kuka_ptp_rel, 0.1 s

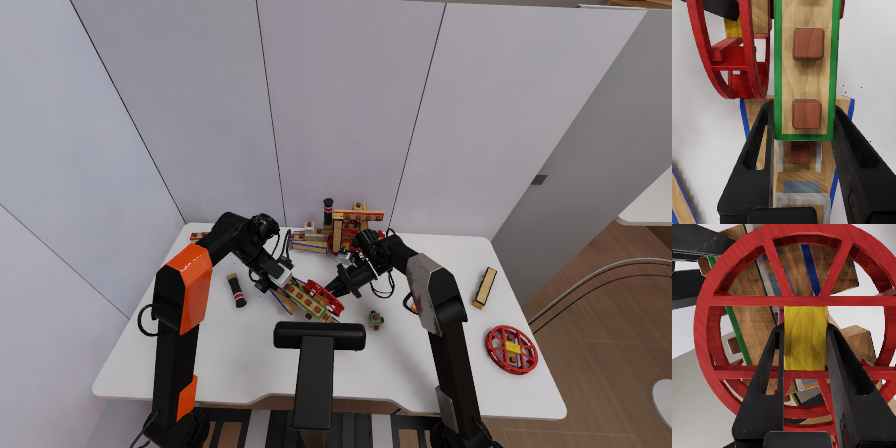R joints 29 127 -107 55 64 25, 288 0 127, -36 83 -42, -5 -47 -88, 24. L joints -24 118 -112 75 -37 106, 291 93 140, -17 -60 -78, -78 57 -27, 31. Camera -100 -13 808, 70 -1 -72, 3 -100 4

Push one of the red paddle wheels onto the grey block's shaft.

R: PTP_REL {A1 0.33, A2 -0.10, A3 0.45, A4 -0.30, A5 0.14, A6 0.34}
R: GRIP(0.0)
L: PTP_REL {A1 0.02, A2 0.20, A3 -0.42, A4 -0.02, A5 -0.05, A6 0.01}
L: GRIP(0.3)
